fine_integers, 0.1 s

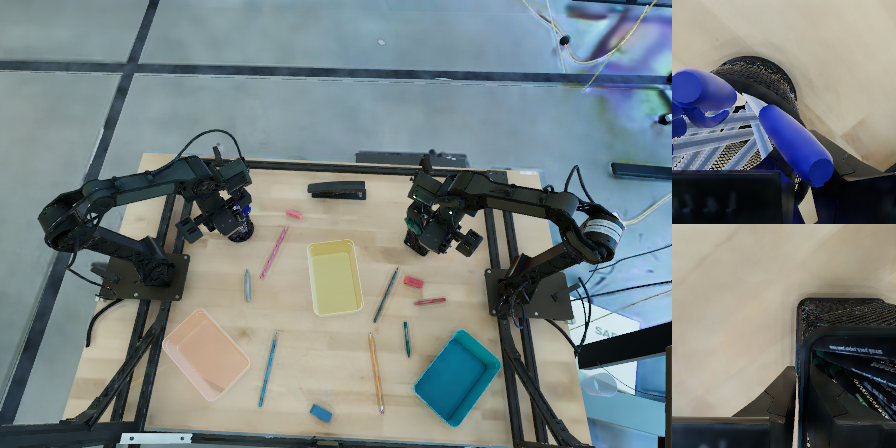R 122 -261 87, -1 -1 -100, 61 79 -2, 3. L 127 307 89, -1 4 -100, -70 72 3, 5. Camera -298 -6 1039, 42 1 -91, 5 -100 1
12211,-26065,8694,-10087,-29677,264,277,12741,30710,8879,-11821,29065,583,495

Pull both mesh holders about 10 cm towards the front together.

11080,-26095,8695,-10079,-29574,354,0,11676,30632,8987,-11896,29132,480,0
